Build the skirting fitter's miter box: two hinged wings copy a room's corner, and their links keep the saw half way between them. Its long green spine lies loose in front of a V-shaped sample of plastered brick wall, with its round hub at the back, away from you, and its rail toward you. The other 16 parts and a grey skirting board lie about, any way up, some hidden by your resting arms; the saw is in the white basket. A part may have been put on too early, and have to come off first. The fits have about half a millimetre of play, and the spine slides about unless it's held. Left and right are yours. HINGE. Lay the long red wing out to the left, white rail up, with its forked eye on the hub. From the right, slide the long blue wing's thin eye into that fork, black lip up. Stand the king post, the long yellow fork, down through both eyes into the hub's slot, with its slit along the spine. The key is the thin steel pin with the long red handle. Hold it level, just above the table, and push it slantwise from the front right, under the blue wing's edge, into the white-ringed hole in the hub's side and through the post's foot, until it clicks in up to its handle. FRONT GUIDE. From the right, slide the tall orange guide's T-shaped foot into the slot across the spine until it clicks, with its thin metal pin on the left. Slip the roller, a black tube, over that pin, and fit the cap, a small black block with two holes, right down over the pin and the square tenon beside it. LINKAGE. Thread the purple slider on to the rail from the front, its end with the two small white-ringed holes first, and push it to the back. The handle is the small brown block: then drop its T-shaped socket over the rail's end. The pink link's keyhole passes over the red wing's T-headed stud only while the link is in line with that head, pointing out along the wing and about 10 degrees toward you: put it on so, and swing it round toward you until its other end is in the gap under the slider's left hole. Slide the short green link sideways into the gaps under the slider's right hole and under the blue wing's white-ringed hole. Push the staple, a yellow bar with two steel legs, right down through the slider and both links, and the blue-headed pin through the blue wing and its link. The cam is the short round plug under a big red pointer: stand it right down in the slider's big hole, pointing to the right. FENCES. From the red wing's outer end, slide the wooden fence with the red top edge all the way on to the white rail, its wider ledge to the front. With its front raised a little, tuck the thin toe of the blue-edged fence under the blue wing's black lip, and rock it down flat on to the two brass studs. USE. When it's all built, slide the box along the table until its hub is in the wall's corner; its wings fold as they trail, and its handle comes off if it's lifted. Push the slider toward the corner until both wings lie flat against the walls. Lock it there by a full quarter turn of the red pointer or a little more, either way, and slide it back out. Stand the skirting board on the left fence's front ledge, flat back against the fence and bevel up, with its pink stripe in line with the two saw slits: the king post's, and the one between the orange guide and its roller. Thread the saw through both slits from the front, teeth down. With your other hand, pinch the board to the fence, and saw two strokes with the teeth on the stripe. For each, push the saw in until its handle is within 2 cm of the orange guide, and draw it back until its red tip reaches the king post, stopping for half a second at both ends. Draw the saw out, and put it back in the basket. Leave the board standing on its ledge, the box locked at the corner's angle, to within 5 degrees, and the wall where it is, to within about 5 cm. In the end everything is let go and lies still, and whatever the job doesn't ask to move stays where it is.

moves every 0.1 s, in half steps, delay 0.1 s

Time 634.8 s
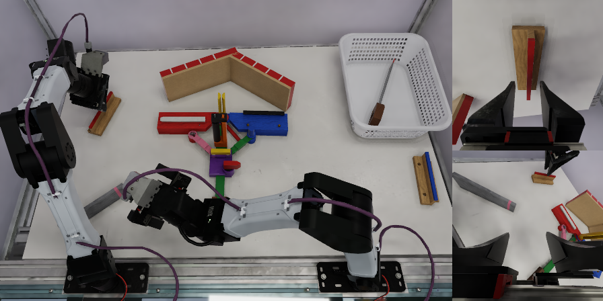C560 R449706346432536564553463577088 L400717417513588546404500528039

R500460588514542531500 L503488510505504496500
R503450598515542529500 L502488507
R505456608516542528500 L501490506
R505466585513534523500 L499496502
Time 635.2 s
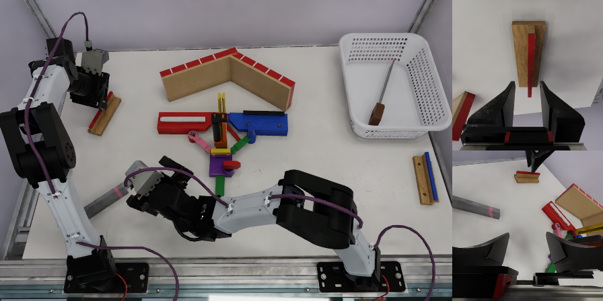C560 R449708357442528577567462564088 L400716417515587547404500530039

R515478582514534518500
R518480582515534517500
R518480595517538518500
R518476577513532515500
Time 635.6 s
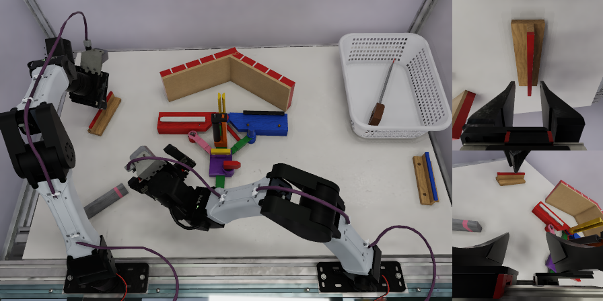C560 R450710367451523584575462554088 L400716418515587548405501530039

R527480576512534514500
R526480568513532513500
R523482568513530515500
R525488562513528513500
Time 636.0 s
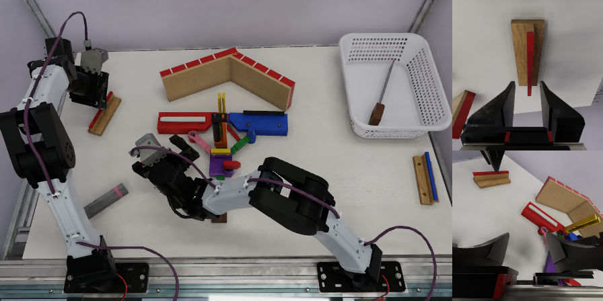C560 R453712379464519591583462541088 L400716418515587548405501530039

R523486548511524511500
R517482536511520511500
R509480527510516513500
R507484523509514512500
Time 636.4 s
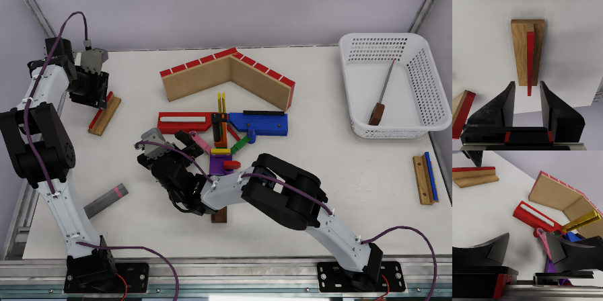C560 R457715385471517594586460533088 L400716418515587548405501530039

R509488525507514511500
R510488526507512511500
R512488524507512511500
R510486523509512512500
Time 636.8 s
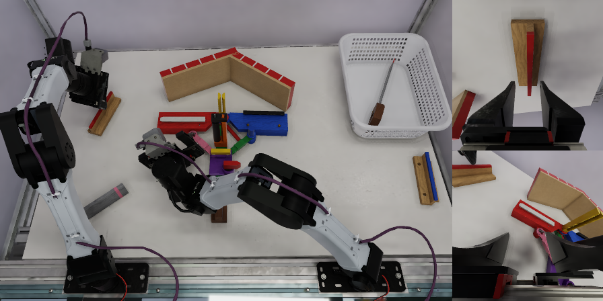C560 R457717387474515595587460530088 L400716418515587548405501530039

R508486522507512511500
R507482518507510511500
R505476514507510511500
R505472514507508511500
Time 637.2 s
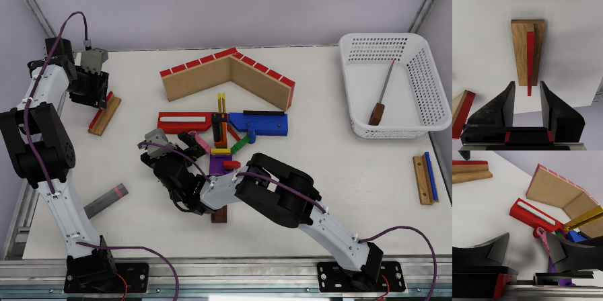C560 R458719388475515596587460529088 L400716418515587548405501530039

R503472512507508511500
R503474512507508511500
R503478510505508509500
R504484508502506507500
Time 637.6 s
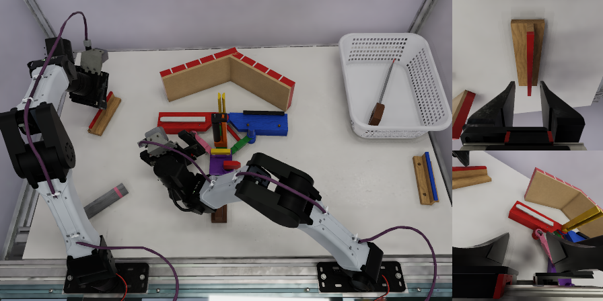C560 R458718389476513596588462527088 L400716418515587548405501530039

R502494504
hold
hold
hold
